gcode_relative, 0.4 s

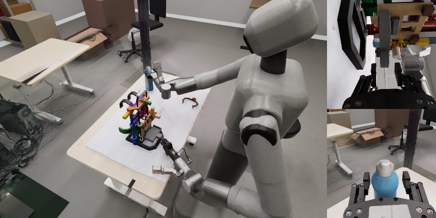R 649 -316 181, 78 -63 2, -63 -78 1, 52. L 345 104 62, 85 -52 0, -1 -2 100, 28. Camera 95 614 844, 32 -65 -69, -90 -44 0

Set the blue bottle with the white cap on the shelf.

T1 G91 G1 X13.2 Y-9.6 Z2.3 A-0.1 B0.1 C0.0 S53.4
T2 G91 G1 X0.0 Y0.0 Z0.0 A0.0 B0.0 C0.0 S28.5
